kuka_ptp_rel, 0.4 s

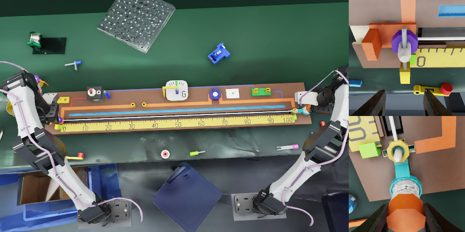R joints -34 132 115 -73 0 -114, 372 -561 84, 0 0 -100, 99 -17 0, 31. L joints 26 138 127 -94 -7 27, 357 507 102, -28 0 -96, -2 -100 1, 33. Camera 81 24 1084, 27 -1 -96, -5 -100 0

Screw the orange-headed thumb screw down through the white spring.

R: PTP_REL {A1 0.16, A2 0.31, A3 -0.38, A4 0.67, A5 -0.08, A6 16.30}
R: GRIP(0.0)
L: GRIP(33.1)
